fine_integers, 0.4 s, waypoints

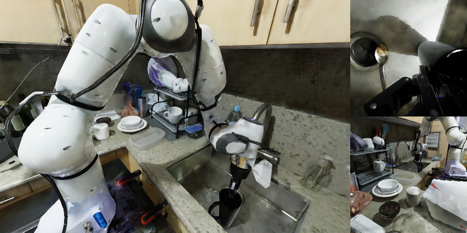R 459 -275 154, -8 -2 -100, -98 -17 8, 7. Camera -14 -397 702, 63 66 -41, 73 -69 2
45918,-27515,15425,23513,-19813,-696,749

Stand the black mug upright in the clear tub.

44856,-27200,17421,23409,-19738,-996,23
